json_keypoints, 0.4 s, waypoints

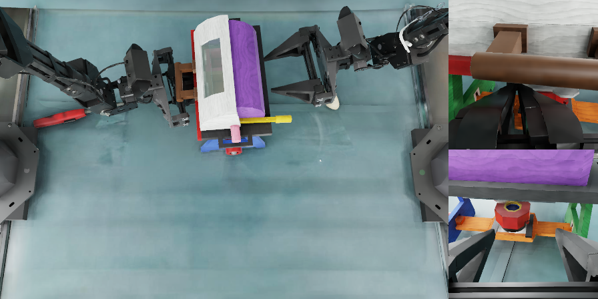R 187 -96 86, -18 98 -10, 98 18 1, 61. L 178 30 76, 25 -97 -5, -97 -25 0, 0. Camera -155 2 783, 26 0 -97, 1 -100 0
{"right": {"points": [207.9, -213.2, 98.0, 146.8, -103.0, 85.4, 226.6, -88.5, 86.0]}, "left": {"points": [148.4, 146.3, 81.8, 168.7, 27.7, 75.8, 188.1, 32.7, 75.8]}}

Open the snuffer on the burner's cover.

{"right": {"points": [207.4, -213.5, 97.9, 146.9, -103.1, 85.1, 226.2, -88.9, 85.7]}, "left": {"points": [145.3, 155.8, 81.9, 147.2, 32.3, 76.0, 205.1, 47.7, 75.2]}}
